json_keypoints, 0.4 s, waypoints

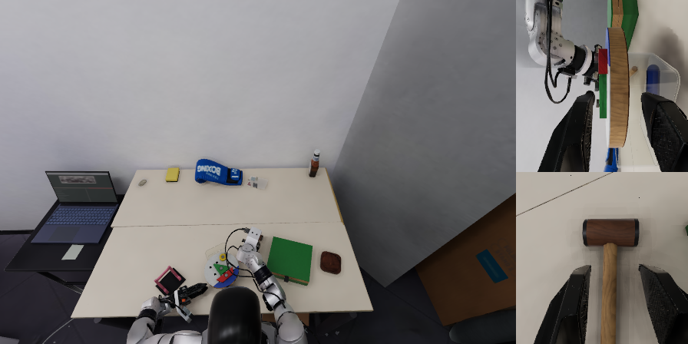R 409 -40 49, 66 -22 -72, -40 -91 -9, 36. L 215 162 68, 39 -92 -1, 0 0 -100, 34. Camera -62 -44 1023, 69 -2 -73, -3 -100 0
{"right": {"points": [329.2, -13.0, 134.8, 419.8, -14.1, 51.3, 397.3, -65.1, 46.4]}, "left": {"points": [168.2, 272.4, 68.3, 214.5, 161.8, 40.7, 214.8, 161.6, 94.4]}}

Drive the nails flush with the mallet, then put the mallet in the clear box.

{"right": {"points": [329.3, -13.4, 134.7, 419.8, -14.3, 51.1, 397.3, -65.5, 46.1]}, "left": {"points": [167.6, 278.0, 69.2, 217.3, 169.1, 40.8, 217.4, 168.6, 95.1]}}
